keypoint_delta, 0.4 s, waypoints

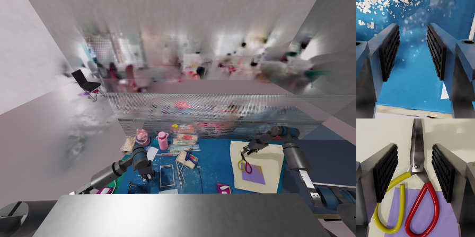R 584 785 447, 2 99 15, 99 0 -13, 34. L -196 812 251, 2 100 -8, 98 0 18, 28. Base. Camera 866, 0 66 75, 100 0 0

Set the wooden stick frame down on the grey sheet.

R500500500496500501504500499 L570466520502500517492500520 B500500500
